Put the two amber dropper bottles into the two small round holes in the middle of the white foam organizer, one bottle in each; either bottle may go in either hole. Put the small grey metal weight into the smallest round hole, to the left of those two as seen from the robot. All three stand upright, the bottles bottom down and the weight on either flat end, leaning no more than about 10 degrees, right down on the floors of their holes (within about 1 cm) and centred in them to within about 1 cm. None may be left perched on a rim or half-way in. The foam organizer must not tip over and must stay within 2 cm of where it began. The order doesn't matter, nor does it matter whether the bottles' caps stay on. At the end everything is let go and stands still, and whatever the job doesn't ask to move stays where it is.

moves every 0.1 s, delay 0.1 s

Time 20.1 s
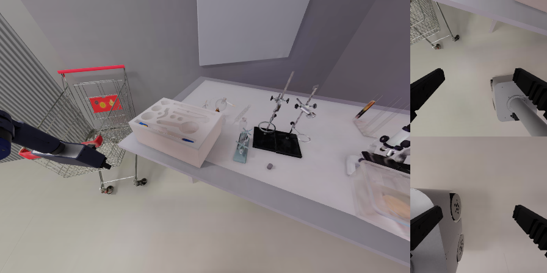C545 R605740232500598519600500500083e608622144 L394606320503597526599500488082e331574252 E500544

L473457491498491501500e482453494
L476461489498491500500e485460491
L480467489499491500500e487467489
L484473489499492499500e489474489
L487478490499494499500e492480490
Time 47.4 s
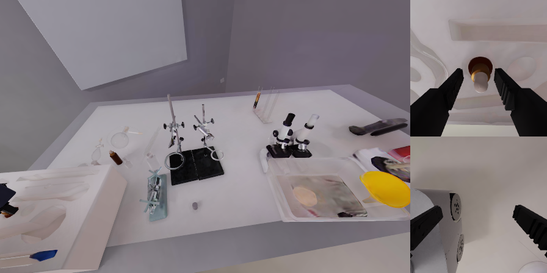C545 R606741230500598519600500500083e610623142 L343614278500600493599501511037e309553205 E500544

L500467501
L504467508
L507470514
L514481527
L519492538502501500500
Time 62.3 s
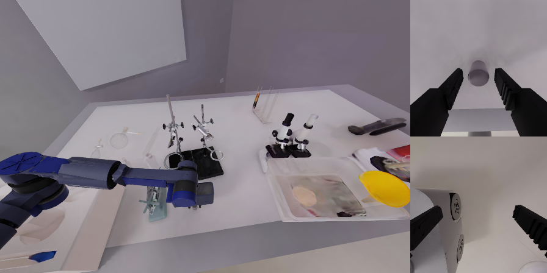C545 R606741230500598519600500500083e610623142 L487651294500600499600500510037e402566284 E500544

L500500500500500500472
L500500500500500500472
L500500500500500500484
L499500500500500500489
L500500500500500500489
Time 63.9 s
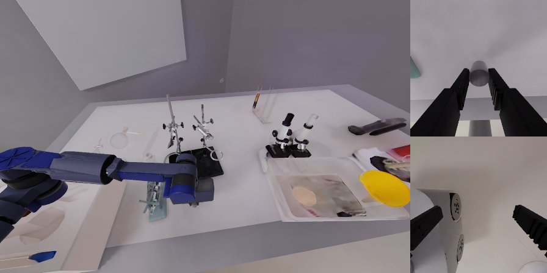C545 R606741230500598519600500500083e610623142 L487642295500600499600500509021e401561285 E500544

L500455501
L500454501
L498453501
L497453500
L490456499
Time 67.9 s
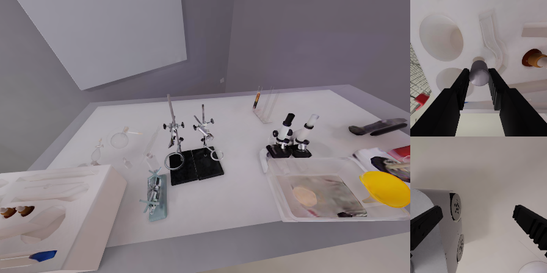C545 R606741230500598519600500500083e610623142 L321606274500600499600500510021e308552191 E500544

L499503499500500500505
L499507499
L500508499
L500508500
L500505500
hold
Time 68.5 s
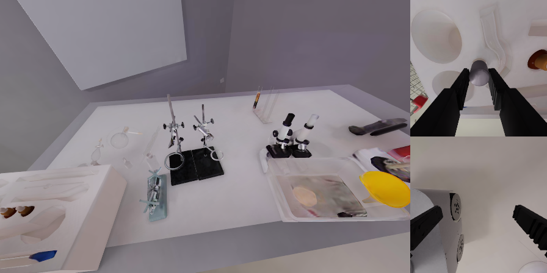C545 R606741230500598519600500500083e610623142 L320610274500600499600500510021e308552190 E500544

hold
hold
L500502500
L499506500
L499509500
L500510500
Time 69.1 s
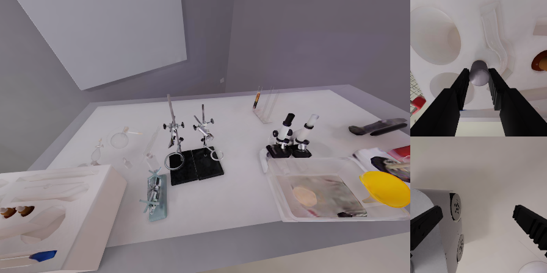C545 R606741230500598519600500500083e610623142 L320612274500600500600500510021e308551190 E500544

L500510499
L500509499
L500504500
hold
hold
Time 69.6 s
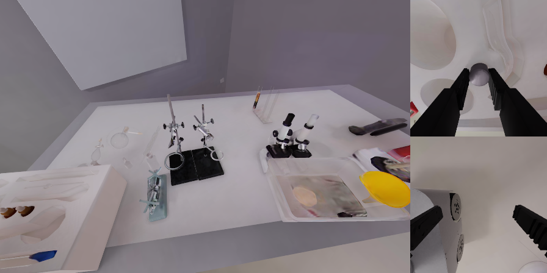C545 R606741230500598519600500500083e610623142 L320616274500600499600500510021e308551189 E500544

hold
L500500500500500500517
L500500500500500500517
L500500500500500500508
hold
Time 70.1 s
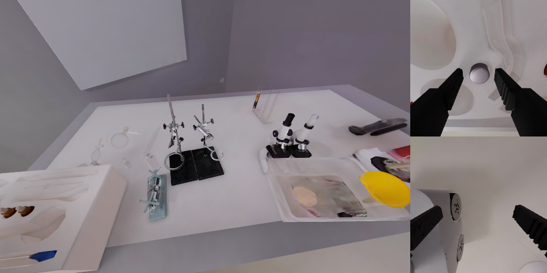C545 R606741230500598519600500500083e610623142 L320616274500600499600500510037e308551189 E500544

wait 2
L500495500
L500490500
L500477500
L500466500
L509458501501500500522
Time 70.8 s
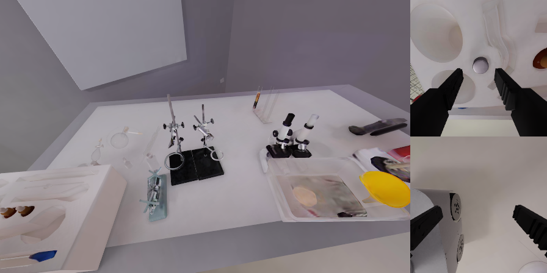C545 R606741230500598519600500500083e610623142 L320609273500600499600501510037e308552190 E500544

L517454500501500500522
L523464500500500500511
L528474499
L521484499
L512491500
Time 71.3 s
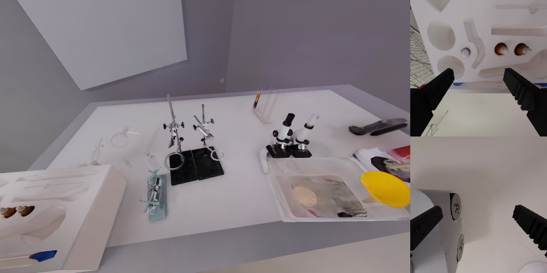C545 R606741230500598519600500500083e610623142 L330590273500600499599500511059e308552198 E500544

L506496500
L502499500
hold
hold
hold
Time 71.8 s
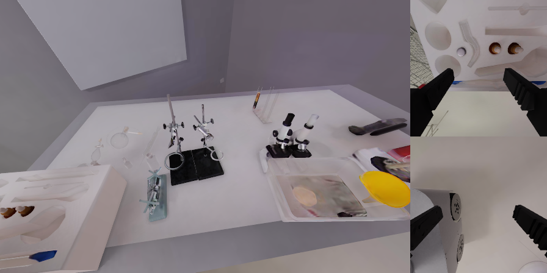C545 R606741230500598519600500500083e610623142 L333589273500600499599500510059e308552199 E500544

hold
hold
hold
hold
hold
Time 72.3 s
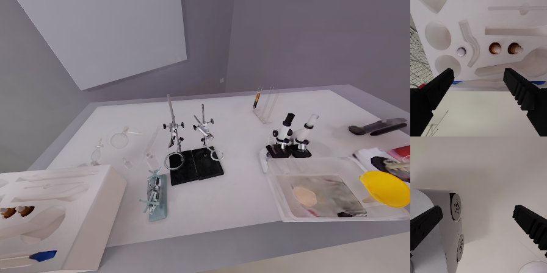C545 R606741230500598519600500500083e610623142 L333589273500600499599500510059e308552199 E500544

hold
hold
hold
hold
hold
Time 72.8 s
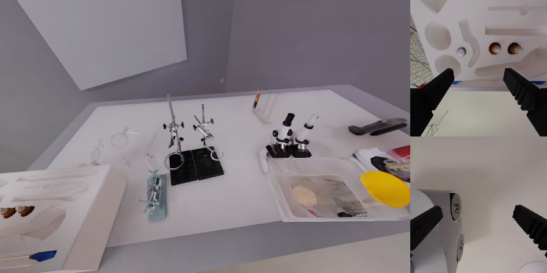C545 R606741230500598519600500500083e610623142 L333589273500600499599500510059e308552199 E500544

done
